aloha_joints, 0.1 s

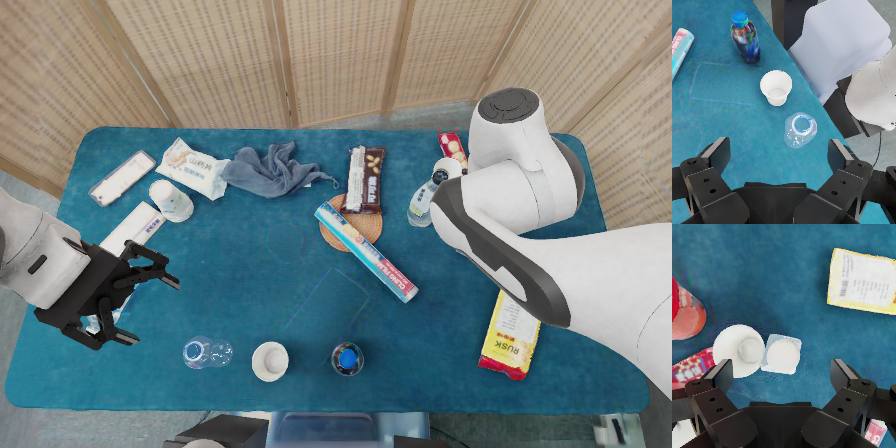R joints -5 12 9 -122 -25 127 75, 546 -269 174, -5 -31 -95, -99 17 0, 85. L joints 14 -30 9 -148 -16 96 96, 287 289 293, -21 -45 -87, -91 42 0, 85. Camera 244 13 849, 36 3 -93, 11 -99 1
[0.238, -0.518, 0.166, -2.580, -0.274, 1.673, 1.668, 1.00, -0.088, 0.207, 0.163, -2.133, -0.430, 2.209, 1.307, 1.00]

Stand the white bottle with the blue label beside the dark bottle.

[0.238, -0.518, 0.166, -2.580, -0.274, 1.673, 1.667, 1.00, -0.090, 0.240, 0.146, -2.155, -0.447, 2.263, 1.319, 1.00]
